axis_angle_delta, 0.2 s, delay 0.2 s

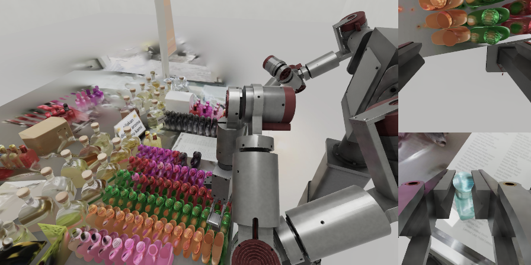R 438 23 120, 49 42 -76, 65 -76 0, 16. L 308 463 182, -1 -1 -100, 0 -100 1, 82. Camera 229 789 715, 34 -72 -60, -91 -42 0

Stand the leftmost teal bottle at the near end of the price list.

right position: 0.0 0.0 -0.5; rotation: -0.82 -0.15 -0.55 0.1; gripper: 0.0
left position: 0.0 0.0 0.0; rotation: 0.57 -0.29 0.77 0.1
